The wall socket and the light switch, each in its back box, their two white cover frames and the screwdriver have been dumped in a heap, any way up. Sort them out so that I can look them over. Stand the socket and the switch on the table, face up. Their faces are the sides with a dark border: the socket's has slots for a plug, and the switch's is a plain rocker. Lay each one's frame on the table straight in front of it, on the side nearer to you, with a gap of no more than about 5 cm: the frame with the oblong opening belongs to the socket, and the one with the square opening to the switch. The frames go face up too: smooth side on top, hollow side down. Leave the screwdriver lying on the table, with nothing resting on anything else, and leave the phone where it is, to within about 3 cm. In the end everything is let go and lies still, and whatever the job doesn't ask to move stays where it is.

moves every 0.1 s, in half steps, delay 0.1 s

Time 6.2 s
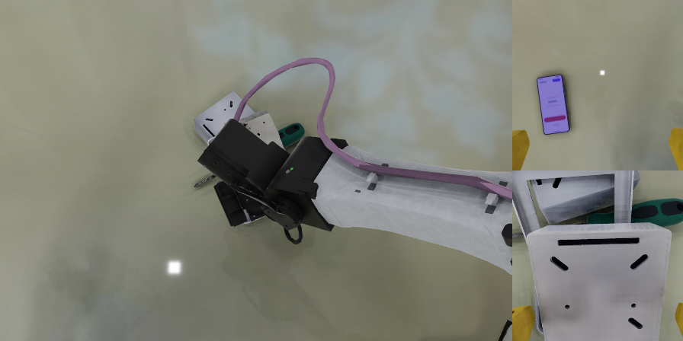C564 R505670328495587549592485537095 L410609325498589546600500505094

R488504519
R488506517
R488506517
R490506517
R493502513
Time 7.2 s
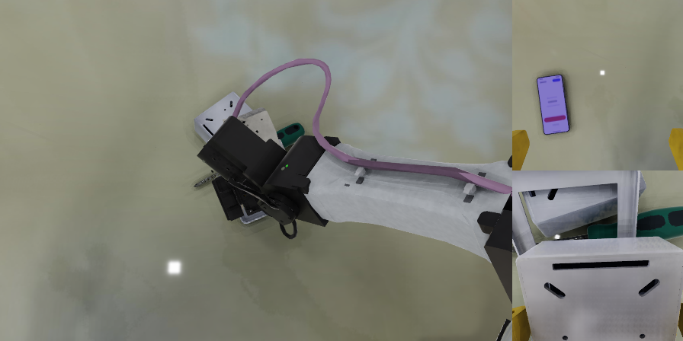C564 R504673331494586550592485536094 L410609325498589546600500505094

R494496503500498502477
R494496503500498502477
R494496503500498502486
R494496503500500502486
R494496501500500502486
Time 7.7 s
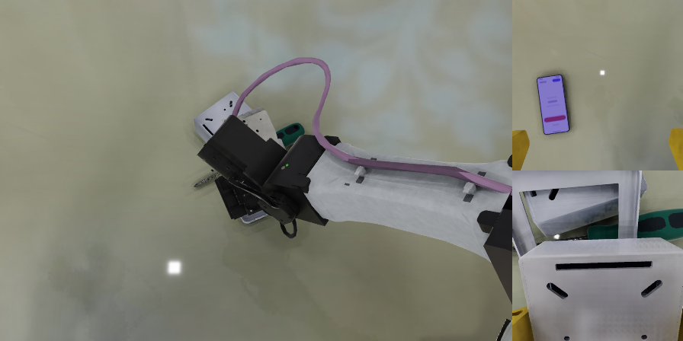C564 R504673332494586550592485537086 L410609325498589546600500505094

R496498502
R498496500
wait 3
R500484500 L516502504497498494500
R500472500 L533506509493494485500
R500448502502500502490 L559508516489490473500
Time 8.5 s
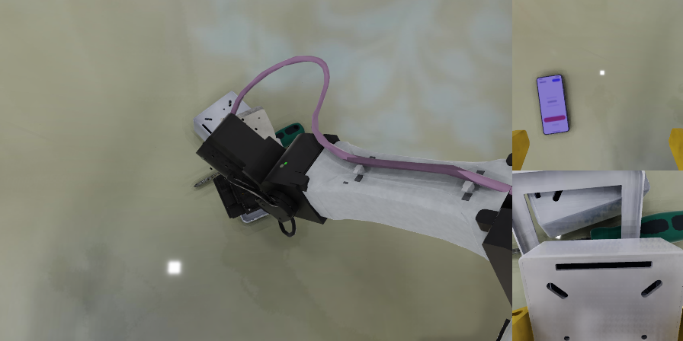C564 R503673332493587549592486538086 L410610325498589545600499505094

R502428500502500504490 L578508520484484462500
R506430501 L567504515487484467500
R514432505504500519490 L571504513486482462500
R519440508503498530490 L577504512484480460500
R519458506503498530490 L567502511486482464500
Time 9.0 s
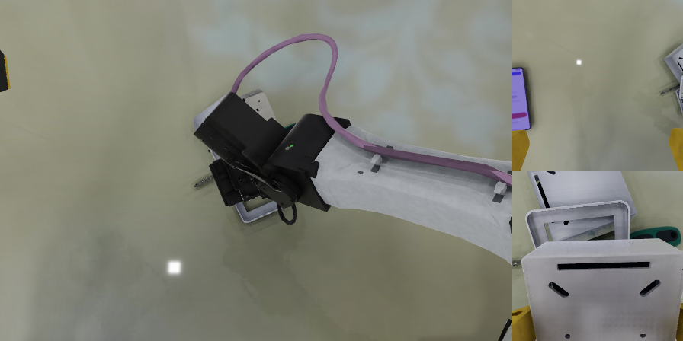C564 R503664333489586550592490537079 L422612330512592539598483511094

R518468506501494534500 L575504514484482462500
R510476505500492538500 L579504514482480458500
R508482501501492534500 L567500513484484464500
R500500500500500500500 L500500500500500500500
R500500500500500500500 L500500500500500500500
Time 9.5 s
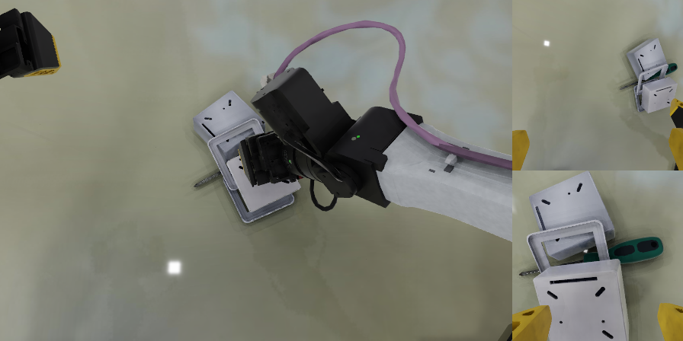C564 R508658336474582550593508536071 L435615333527591531592466521094

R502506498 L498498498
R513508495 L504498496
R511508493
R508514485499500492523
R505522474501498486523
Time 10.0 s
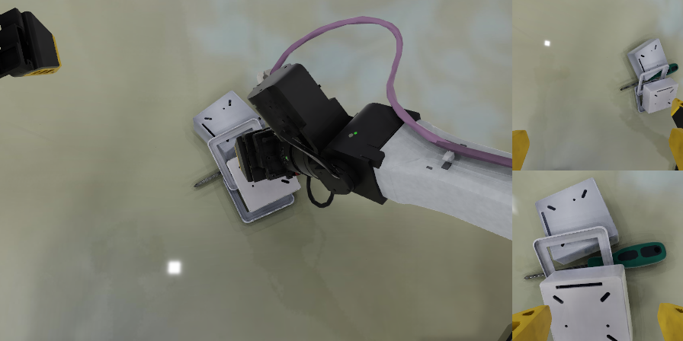C564 R507658337474582551593508536076 L435615333526591531592466521094

R504530464502496478512
R502536458503496474500
R506540460501498472500
R513538467501500474500
R517532474502502478500
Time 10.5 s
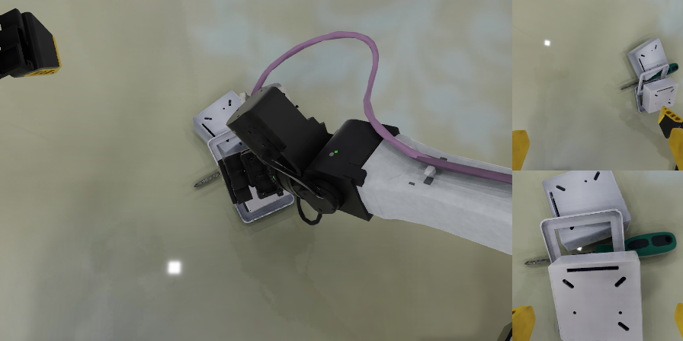C564 R504660332479583551591499540094 L435615333526591531592466521094

R516522482502502482500
R514520481502502484500
R514524481502502482500
R510524479502502482500
R510522479502502484500
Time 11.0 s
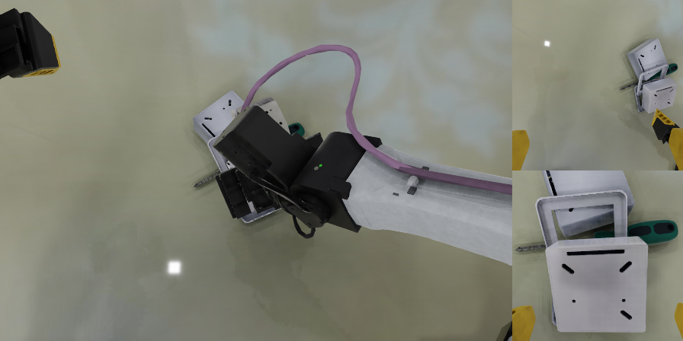C564 R505663329485584551591491541094 L435615333526591532592466521094

R512516485501502488500
R511510493503502490500
R513508495503504492500
R511508495501502492500
R511508495501502494500
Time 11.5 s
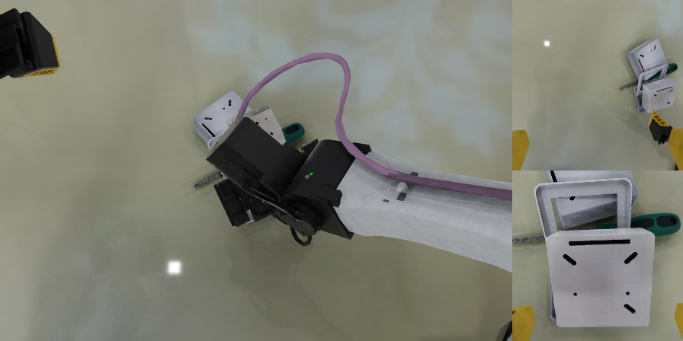C564 R505664327487585552590488542094 L435615333526591532592466521094

R509508495501502494500
R507506495
R507506495
R506506497
R506504499
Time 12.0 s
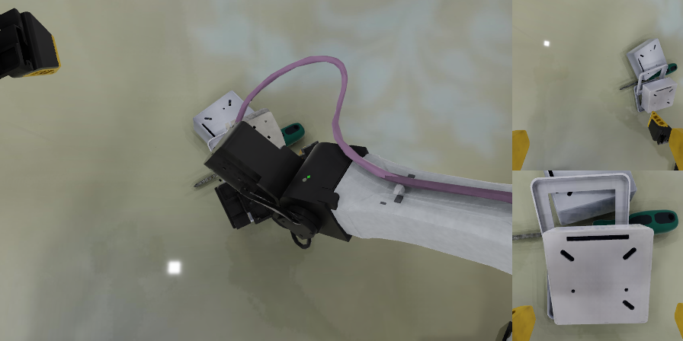C564 R505665327490585552590486541094 L435615333527591532592466521094

R504504498
R504504498
R504504498
R504504498
R502504498
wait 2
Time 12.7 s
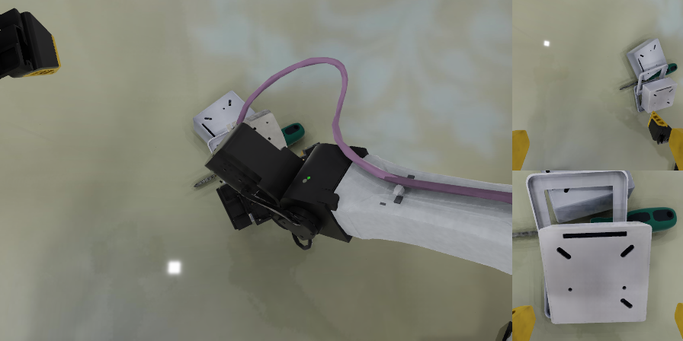C564 R506665326490585552590485541094 L435615333527591532592466521094

hold
R493506511
R488512521498498504500
R485518525
R481514524499498506500
R478510522501496508500
R478508520501496508500
R480508520499496508500
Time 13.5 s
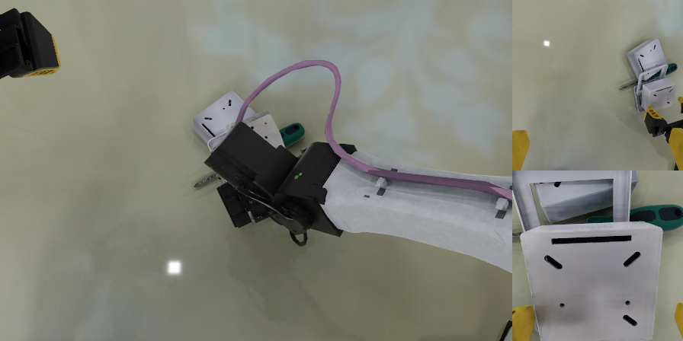C564 R506670329492585551590484540094 L435615333527591532592466521094

R484510518499496506500
R486510515
R489514513
R493516513
R495516512
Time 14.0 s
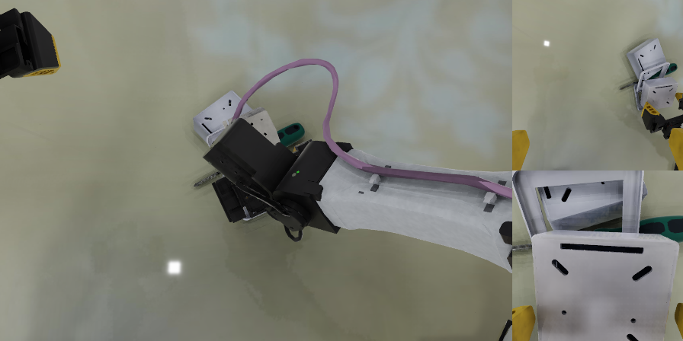C564 R503671331489584552590487541094 L435615333527591532592466521094

R497514510
R499512506
R502510504
R504510504496498496500
R504510504
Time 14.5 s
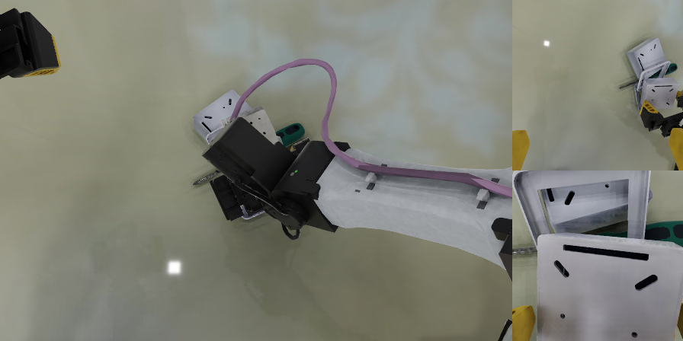C564 R502672332488584553591488541094 L435615333527591532592466521094

R504510502
R504506500496498496477
R502502498498500498477
R494492497500498502482
R496492498500500502483
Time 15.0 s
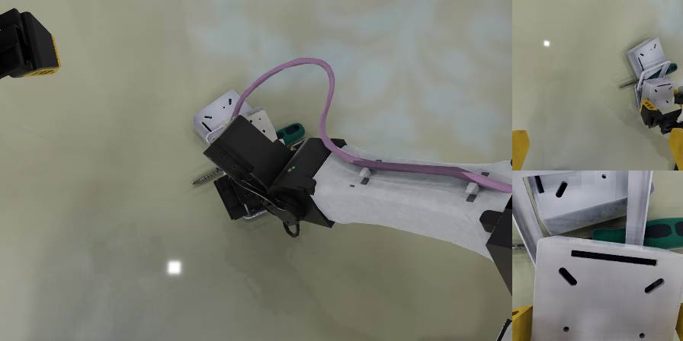C564 R504674332490585551590486541090 L435615333527591532592466521094

R496492498500500502483
R494492499
R494492499
R494492501
R494494501
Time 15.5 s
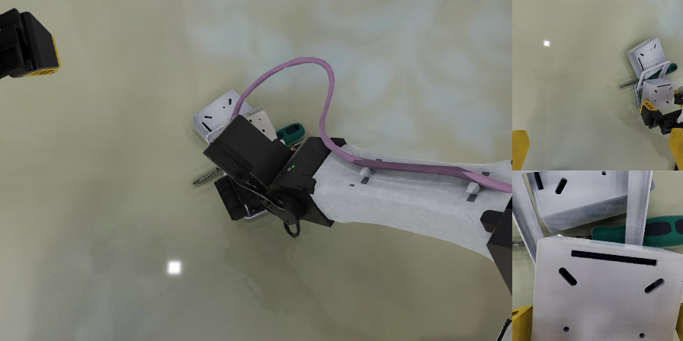C564 R504674332491586550590486542090 L435615333527591532592466521094

R494494503
R496494504
R496494504
R496494504
R496494504
R496494504
R496494504
R496494504
R496494504
R496482502 L510500503496498496500
R496470502 L519502506495498493500
R498442504502500504490 L541504512485494484500
R502418504503500506490 L560506518480492478500
R511418507504500519490 L572504521477488472500
R519430510505498531490 L577502518475486469500
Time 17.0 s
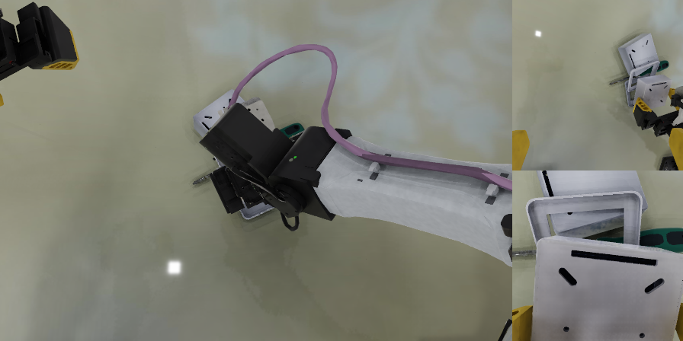C564 R502666333487585551590489542090 L441616335532591526589462525094

R531454513506498539490 L579498516473484467500
R529472513506496543490 L581496518471484467500
R517474514507492547490 L581498516471484467500
R504464519511490553490 L581500516469484467500
R500454522514490558490 L581498514469484465500
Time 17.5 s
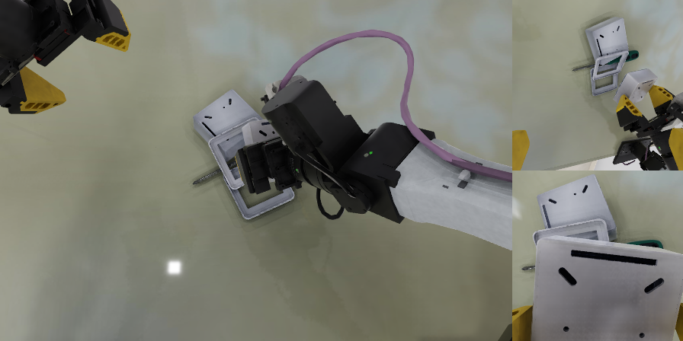C564 R509658335468578554591510539090 L456618339547587515579451538094

R498446522516490560490 L582496520471484465500
R496444524516490560490 L584496523471484465500
R496442522516490560490 L586494525473484465500
R498440522516490562490 L586494527473486465500
R498438518518488562490 L586492529474486463500
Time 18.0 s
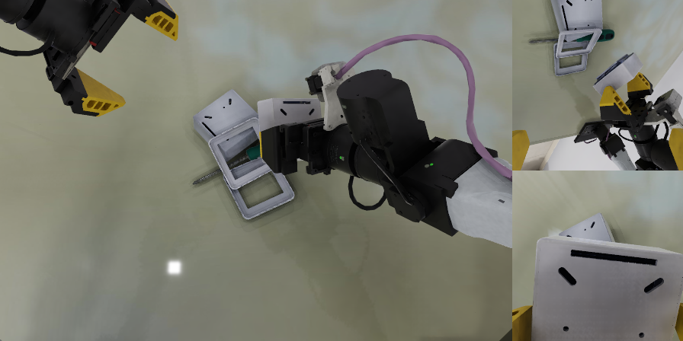C564 R514652340446561558584536541090 L471620342562578504565446554094

R500434518518488562490 L585492531474486463500
R498430516520488564490 L586492529474484463500
R500426516522488565490 L586490529474484463500
R501426514522488565490 L586492529474486463500
R503428514522488563490 L586500529470486463500
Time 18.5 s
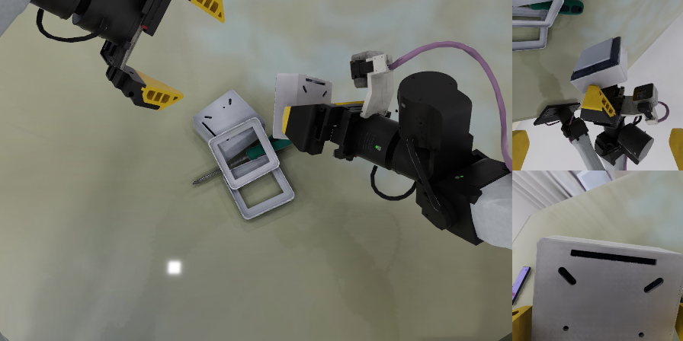C564 R518645345429535561567560544089 L486620346576565499548444567094

R505436513518488560490 L582506528469488465500
R502448504515490546490 L562504524477490474500
R502448500516490540490 L554500522482492478500
R504450498516492536490 L548498519486494480500
R508460499515494534490 L547504515486494482500
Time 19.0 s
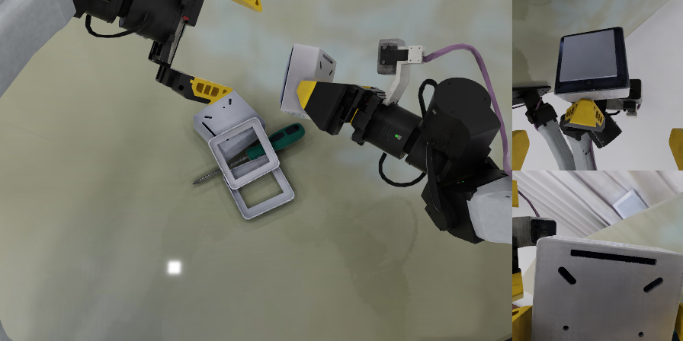C564 R519637348421509560546574549089 L498621350586552497535448578094

R510472499511494529490 L543508514485496484500
R507478495510494521490 L533508513489498487500
R507480493510496517490 L527506511493500489500
R507482493511496513490 L523508506495500493500
R507488493509498513490 L526512503496500496500
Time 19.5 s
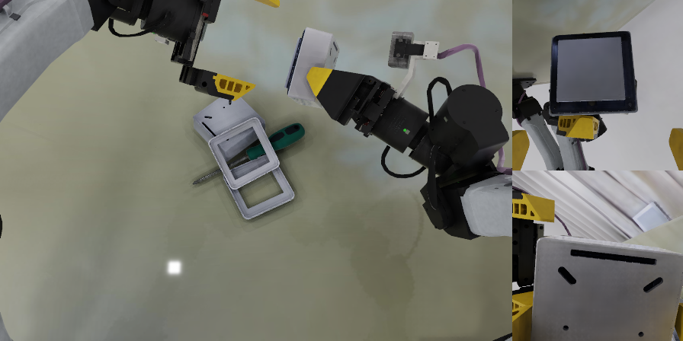C564 R520633350420495559534578552089 L503621351589546497529450581094

R509494495505498511490 L526514503
R509496495505498511490 L526516503
R509498495505498509490 L519512506
R507502495503498506490 L513512507
R505504492 L507514507
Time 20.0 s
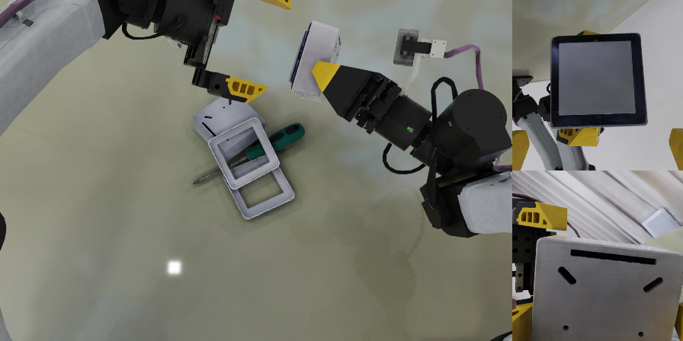C564 R521631350420489559529579554089 L507622351590544496528449582094

R503504492 L505516507
R505506494 L505516507
R505508494 L505514507
R503508494 L506512505
R502506496 L504508502
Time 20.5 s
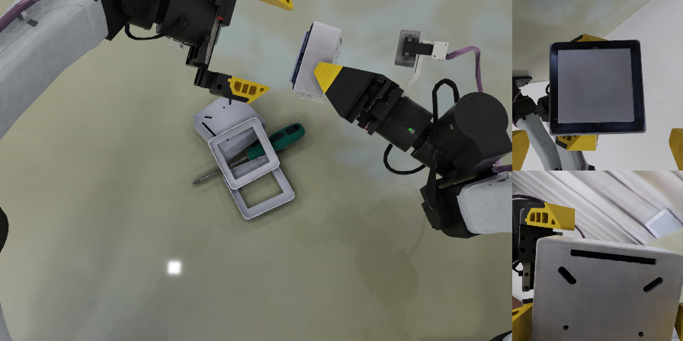C564 R521631350419488558528579555089 L507623351590544496528450582094

hold
hold
hold
hold
hold
